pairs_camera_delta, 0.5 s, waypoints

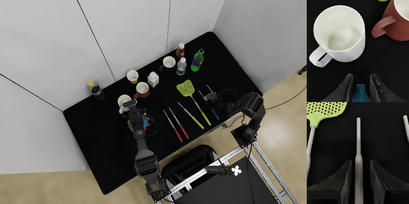R 347 -15 1410, -33 -36 87, 87 -47 13, 22. L -118 53 1289, -16 -21 96, 94 -32 9, 21. Camera 1362, -1 -29 -96

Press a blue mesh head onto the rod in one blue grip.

R: position x=-1 y=+2 z=+2 rotation rx=+0.1 ry=-0.2 rz=-0.5 grip=-22 | L: position x=+1 y=+1 z=+1 rotation rx=-0.4 ry=+0.3 rz=-0.1 grip=-21
